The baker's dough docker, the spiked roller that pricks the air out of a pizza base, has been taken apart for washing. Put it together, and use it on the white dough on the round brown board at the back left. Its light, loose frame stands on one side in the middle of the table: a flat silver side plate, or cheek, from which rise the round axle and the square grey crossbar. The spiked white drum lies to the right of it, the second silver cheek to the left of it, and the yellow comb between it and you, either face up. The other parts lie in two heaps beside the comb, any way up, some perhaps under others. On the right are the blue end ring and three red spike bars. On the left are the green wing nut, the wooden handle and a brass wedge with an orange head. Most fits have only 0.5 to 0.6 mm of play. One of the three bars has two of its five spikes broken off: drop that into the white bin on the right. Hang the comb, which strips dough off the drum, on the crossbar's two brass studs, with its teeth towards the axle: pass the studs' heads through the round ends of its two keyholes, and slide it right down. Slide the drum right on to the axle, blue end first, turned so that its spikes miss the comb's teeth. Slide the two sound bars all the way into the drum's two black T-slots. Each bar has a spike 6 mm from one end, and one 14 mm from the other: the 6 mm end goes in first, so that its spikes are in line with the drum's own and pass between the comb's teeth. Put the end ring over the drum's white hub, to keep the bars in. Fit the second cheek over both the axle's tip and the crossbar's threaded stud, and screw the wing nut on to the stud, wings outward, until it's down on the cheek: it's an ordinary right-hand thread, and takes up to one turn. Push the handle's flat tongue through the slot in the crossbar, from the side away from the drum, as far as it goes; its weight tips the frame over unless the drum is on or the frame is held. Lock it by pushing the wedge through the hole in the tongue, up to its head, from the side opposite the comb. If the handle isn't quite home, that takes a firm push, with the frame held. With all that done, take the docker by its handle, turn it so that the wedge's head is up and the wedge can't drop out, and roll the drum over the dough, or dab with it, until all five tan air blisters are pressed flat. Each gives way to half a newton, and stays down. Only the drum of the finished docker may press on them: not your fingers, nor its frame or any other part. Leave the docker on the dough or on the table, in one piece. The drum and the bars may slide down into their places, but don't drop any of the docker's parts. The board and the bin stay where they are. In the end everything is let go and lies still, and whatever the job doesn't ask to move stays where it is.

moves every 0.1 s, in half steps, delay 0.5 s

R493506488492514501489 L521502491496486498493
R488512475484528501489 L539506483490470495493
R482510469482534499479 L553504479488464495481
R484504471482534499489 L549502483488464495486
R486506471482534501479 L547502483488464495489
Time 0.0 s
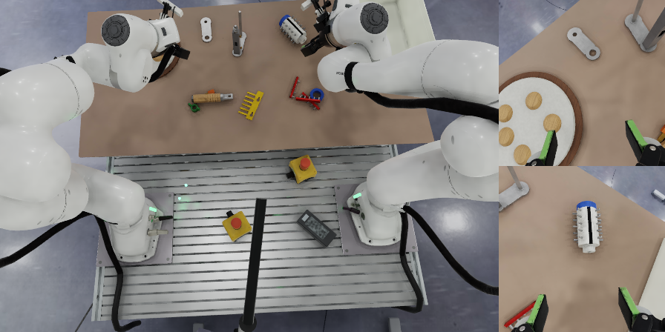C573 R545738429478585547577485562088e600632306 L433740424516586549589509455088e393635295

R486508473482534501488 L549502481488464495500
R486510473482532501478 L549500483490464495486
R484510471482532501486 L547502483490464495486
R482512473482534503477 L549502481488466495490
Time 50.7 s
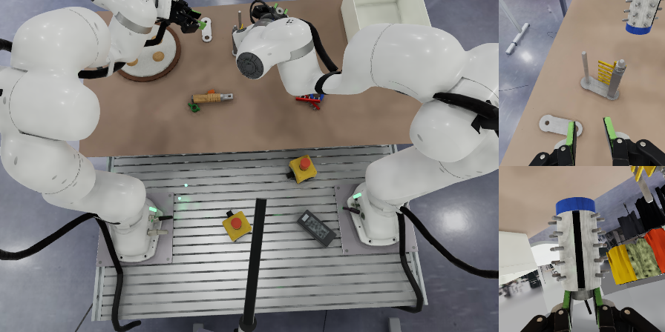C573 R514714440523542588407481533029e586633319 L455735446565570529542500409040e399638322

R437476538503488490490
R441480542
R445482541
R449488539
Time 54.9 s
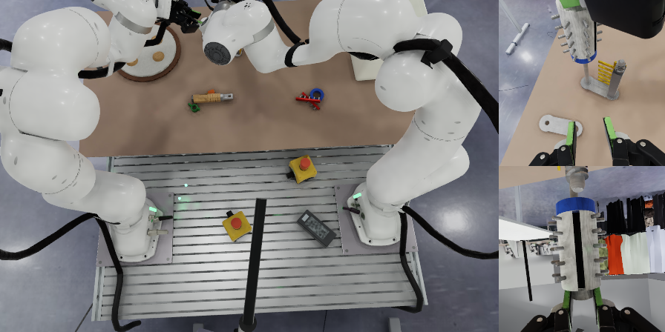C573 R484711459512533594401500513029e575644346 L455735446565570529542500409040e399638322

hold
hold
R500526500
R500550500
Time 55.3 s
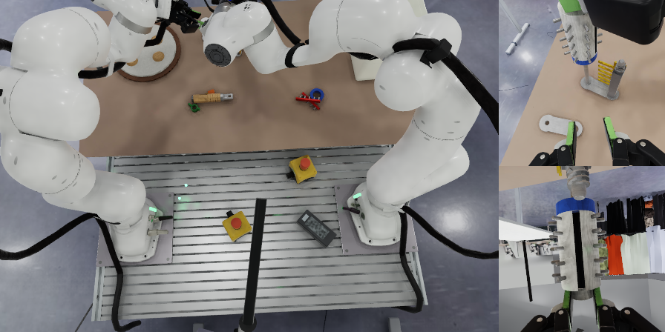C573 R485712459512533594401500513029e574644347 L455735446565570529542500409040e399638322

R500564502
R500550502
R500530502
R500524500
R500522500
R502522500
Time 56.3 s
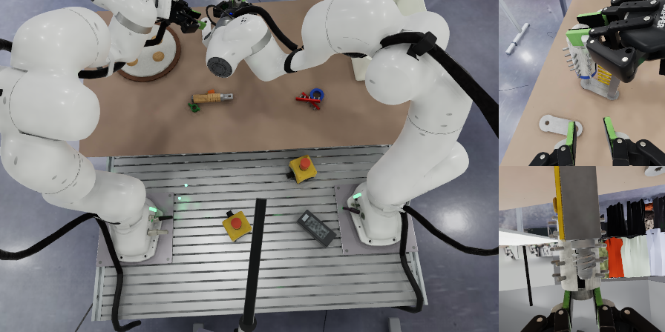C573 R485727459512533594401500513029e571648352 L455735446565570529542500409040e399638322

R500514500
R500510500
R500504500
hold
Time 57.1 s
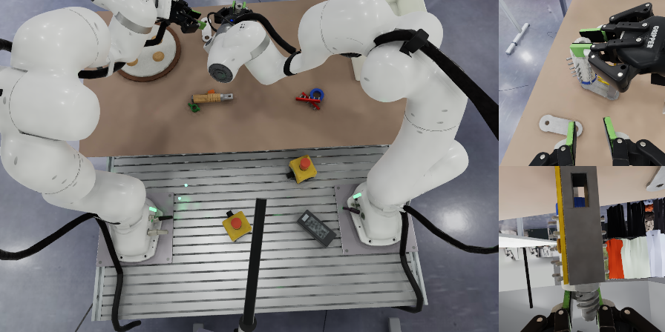C573 R485732459512533594401500513029e570650354 L455735446565570529542500409040e399638322

hold
hold
hold
hold
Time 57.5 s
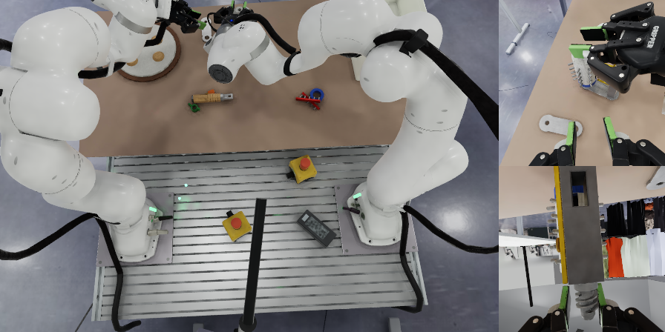C573 R485732459512532594401500513044e570650354 L455735446565570529542500409040e399638322

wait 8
R503470480496500500495
R505438460490500497495
R520446439478500493500
R534486436467500490500
R542520441463500488489
R538514442463500488489
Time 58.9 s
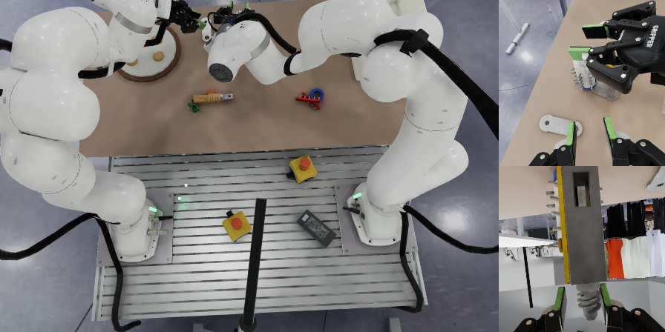C573 R485731459512534593401500513044e571648351 L455735446565570529542500409040e399638322

R523506461478500493492
R522512463478500495500
R533524456470498492500
R524516464476500494500
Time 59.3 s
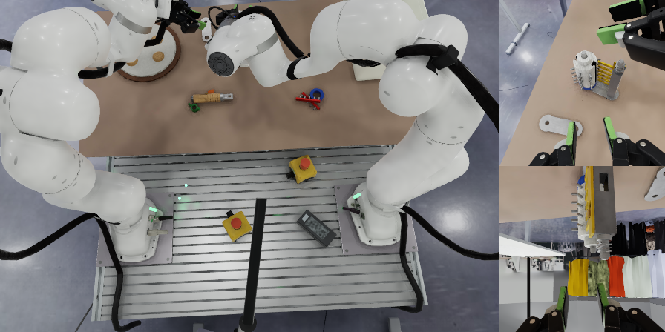C573 R490725446515551585401509511038e576641342 L455735446565570529542500409040e399638322

R524508464478500493500
R529528456469500488500
R540532446461500487489
R538522444465500490489
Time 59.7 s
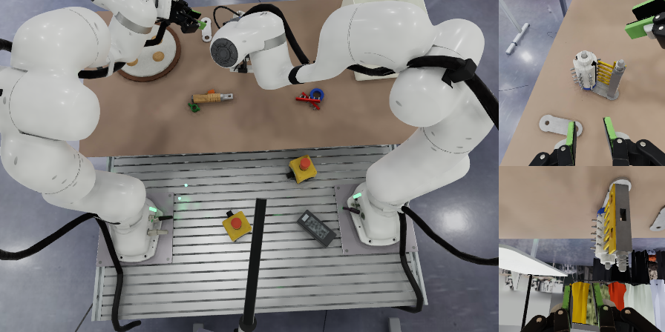C573 R496729437518566573402518508030e579638336 L455735446565570529542500409040e399638322

R538530444463500490492
R538532446463500488500
R537530448463500488500
R538530446463500488500
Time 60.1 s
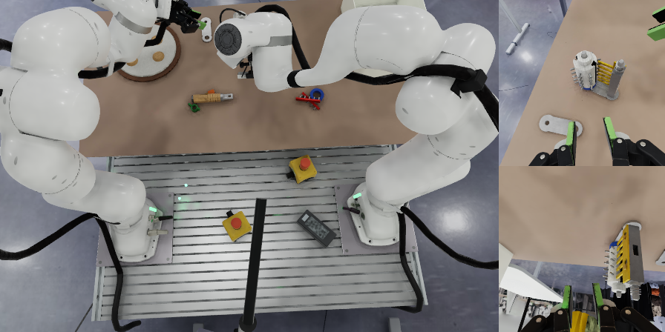C573 R502733428523578558403526503028e581636332 L455735446565570529542500409040e399638322

R537532448463500490500
R537532450465500490500
R520520471478500495500
R520518469478500493500
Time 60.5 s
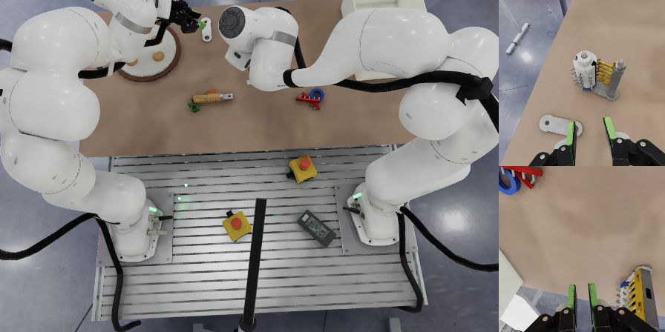C573 R510739416530588535406534495019e582636330 L455735446565570529542500409040e399638322

R527524460469498490500
R533530452463500488500
R526522464470500492500
R522516467478500493500
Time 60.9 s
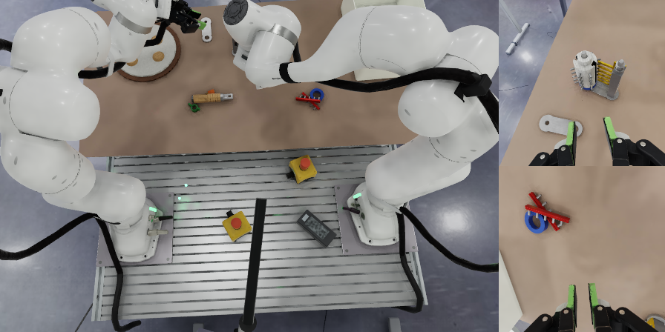C573 R518745406536592515409538487019e582636332 L455735446565570529542500409040e399638322

R509506483472462500500
R500502498460424505500
R500498504455412509500
R508520497466440500500
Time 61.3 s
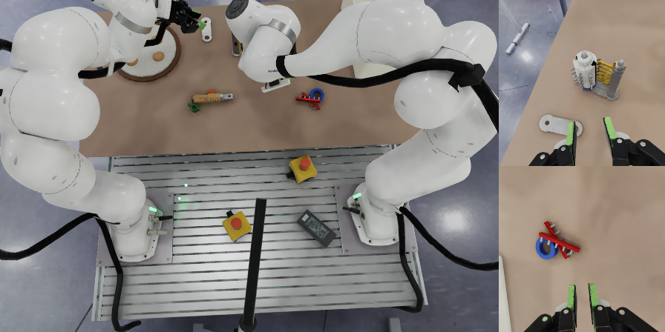C573 R524751398543590494412541477019e582637335 L455735446565570529542500409040e399638322

R500502502476452504500
R493496508467432510500
R491474517453406519500e717790831
R490472525462420524500e702790790
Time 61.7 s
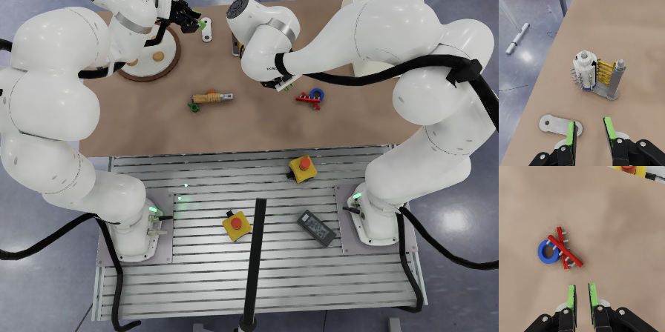C573 R526752395545589490435525428019e583639341 L455735446565570529542500409040e399638322

R491464548478444531500e678768724
R502458568492470532500e648726652
R510470561500488526500e610680597
R512494539503498514500e564630558
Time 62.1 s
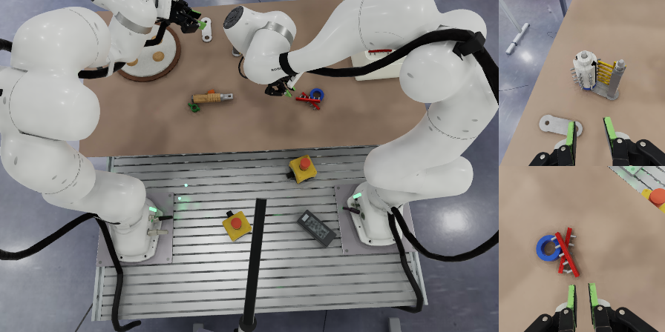C573 R527759389553584487456514411019e590648356 L455735446565570529542500409040e399638322

R507514510
R495516492504498496500
R496508498e495524510
R508516503e509546515
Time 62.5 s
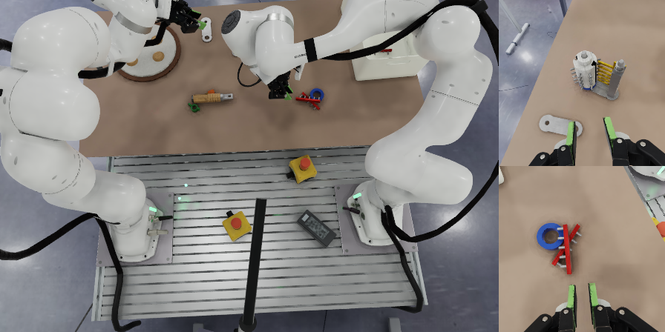C573 R527756394545588489478499402019e606673382 L455735446565570529542500409040e399638322

R506514502
R498506500
R498496500
hold
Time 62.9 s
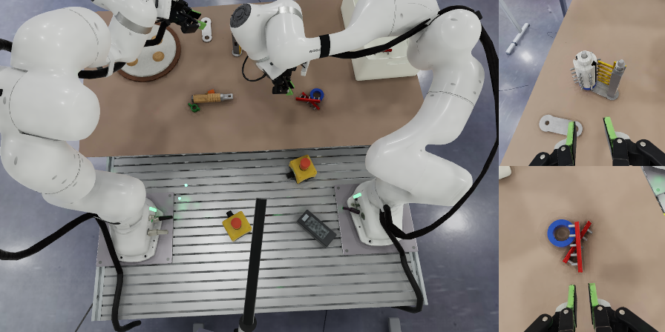C573 R527758395545589491478501402019e613687388 L455735446565570529542500409040e399638322

hold
hold
hold
hold
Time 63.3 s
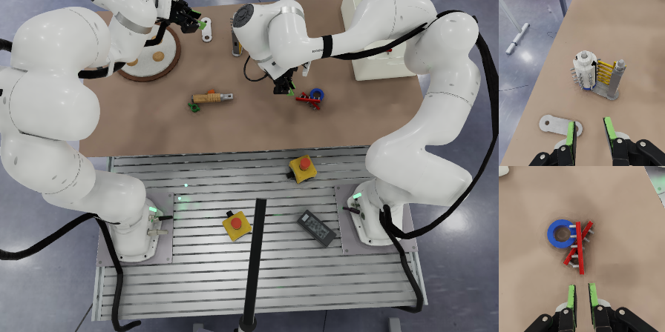C573 R528759395544589490478500402019e614691389 L455735446565570529542500409040e399638322

hold
R506518498500500502500
R512530497500500504500
R516536495502500506500
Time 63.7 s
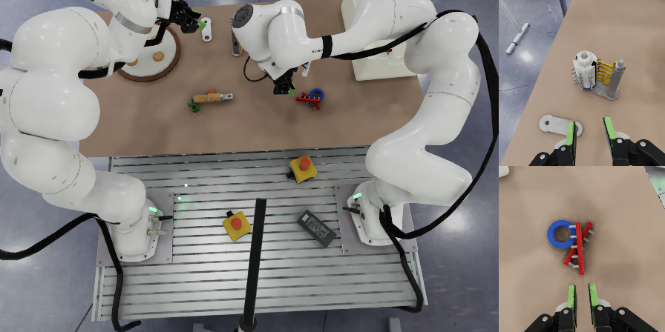C573 R528759395544589490478500403019e614692389 L455735446565570529542500409040e399638322

R512520497e526540504
R508512499e516538505
R504514500
R504516500
R506512500
R508514501502500502500
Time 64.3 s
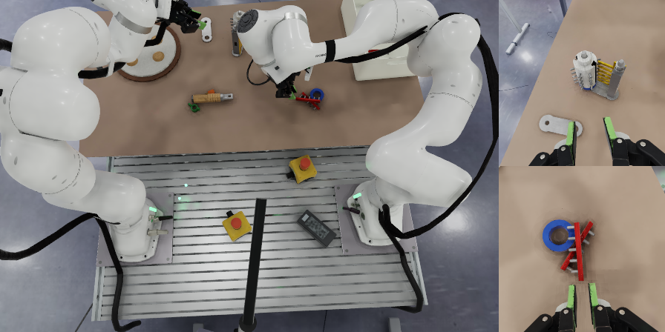C573 R531765394542590490478500403019e617696390 L455735446565570529542500409040e399638322

R506512500
R504510500
R504508500
R502508500
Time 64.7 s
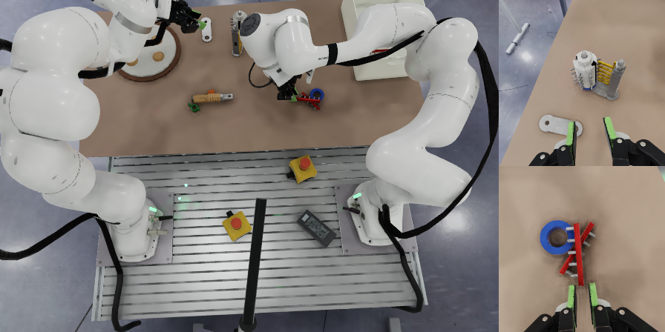C573 R531767394542590490478500403019e619699390 L455735446565570529542500409040e399638322

R502504500
R500502500500500502481
R500500500500500502481
R500500500500500502484
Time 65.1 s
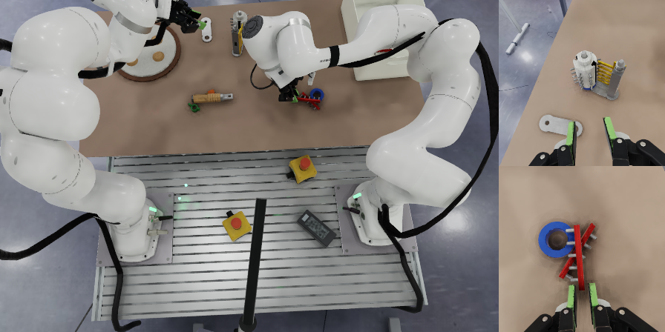C573 R533769394542590490477500403019e620700390 L455735446565570529542500409040e399638322

R502500500502500502493
R502500500500498502494
R500500500500500500494
hold
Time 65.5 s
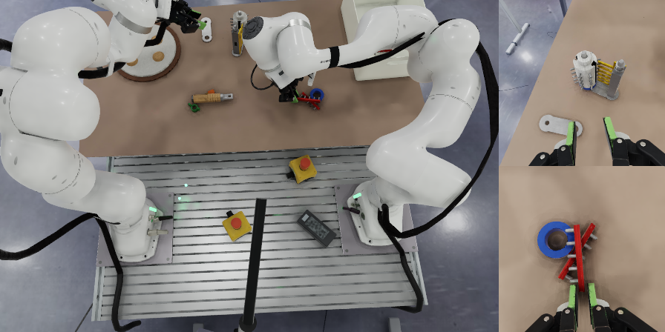C573 R532770394542590490477500403008e620700390 L455735446565570529542500409040e399638322

hold
hold
hold
hold
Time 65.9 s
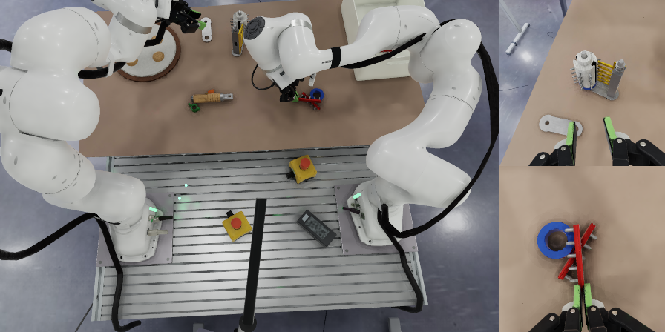C573 R533769394541591490477500403007e621700390 L455735446565570529542500409040e399638322

hold
hold
hold
hold
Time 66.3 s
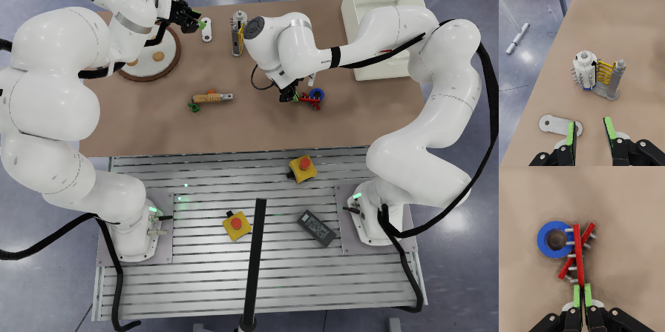C573 R533770394541591490477500403007e620699390 L455735446565570529542500409040e399638322

hold
R502462498496502498494
R504422496492504495494
R509404493481508487494
R511418489473514480494
R507436488469518478494
R505436490473516480494e451514511
R507432492475518480494e453512509
R504432494475522478494
R502436498477526478494
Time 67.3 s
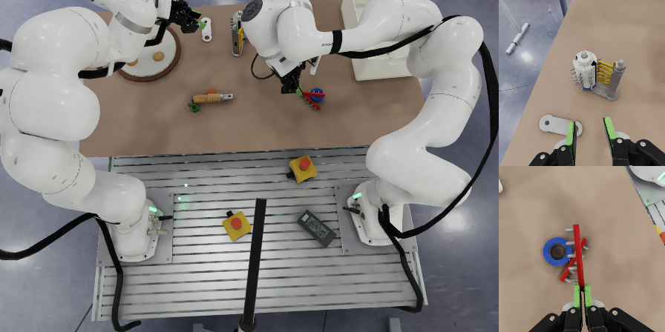C573 R535754392547585477471490405007e616696390 L455735446565570529542500409040e399638322

R500434500481526479494
R498436504483526479494
R495440508483526477494e464490498
R491442509485528477494
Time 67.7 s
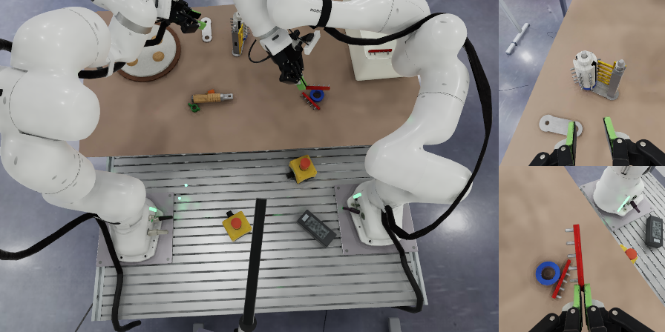C573 R536741390554571454455478413007e607695391 L455735446565570529542500409040e399638322

R489444511487528479494
R491446517489530479494
R491448519489532479494
R485454521491532479494
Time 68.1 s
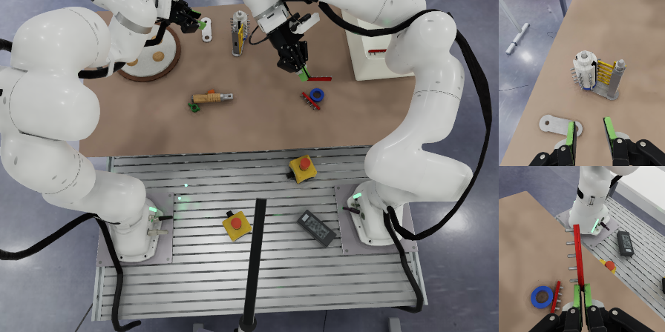C573 R536727390552553434433477429007e600692391 L455735446565570529542500409040e399638322

R482456523491532477494
R480458527493532480494
R478460531495532482494
R478464535497532482494
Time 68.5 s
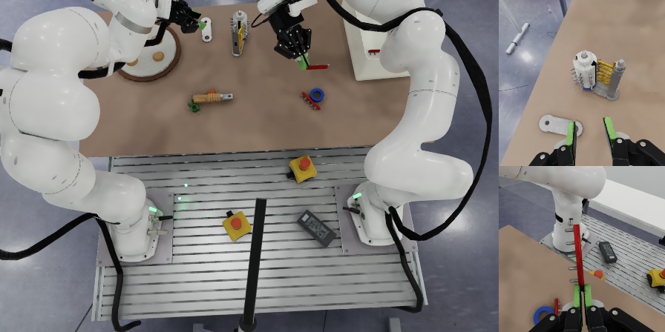C573 R534717393544542421418483445007e595691390 L455735446565570529542500409040e399638322

R476464536497532482494
R473470538497532482494
R473476540499532484494
R471480540499534486494
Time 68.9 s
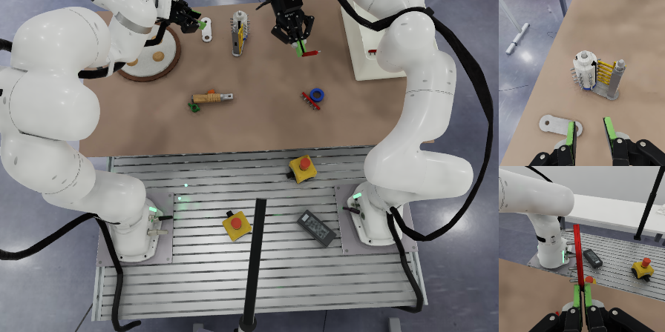C573 R529708399527532409405496470007e590691390 L455735446565570529542500409040e399638322

R471482540501536486494
R473486540499536484494
R473490540501536486494
R471492538501536488494
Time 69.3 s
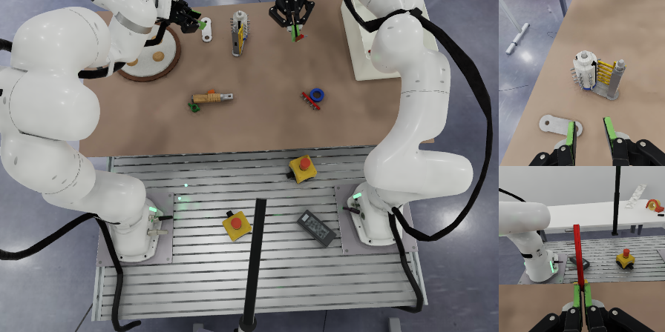C573 R524703407509529405401508493007e586692389 L455735446565570529542500409040e399638322

R474494536503536488494
R476496536503536488494
R474500536503538488494
R472502536503538490494e559454486
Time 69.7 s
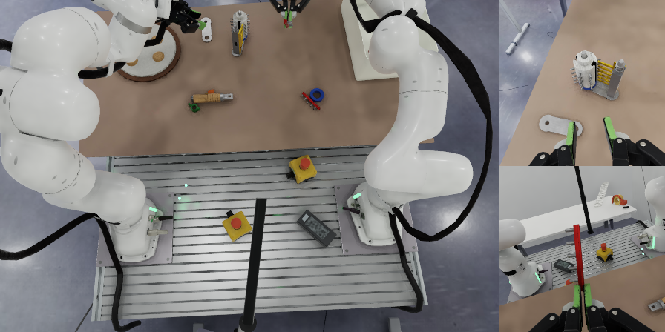C573 R518700415489529405403518516007e587692389 L455735446565570529542500409040e399638322

R474504536503538492494e555450482
R473504538503538492494
R472506536502536494494
R472512536502538496494
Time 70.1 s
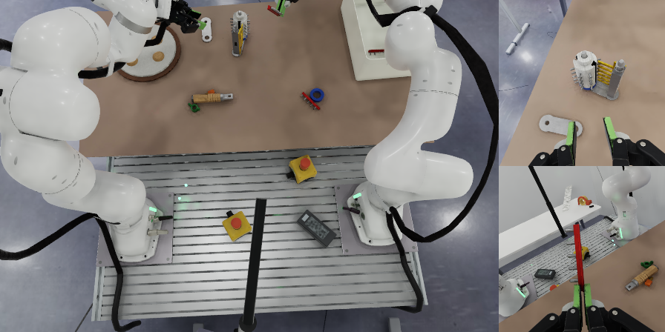C573 R511700425464533413415526545007e598686388 L455735446565570529542500409040e399638322

R471512538502538496494
R474512536504538498494
R472512536504538498494
R471518538502540500494
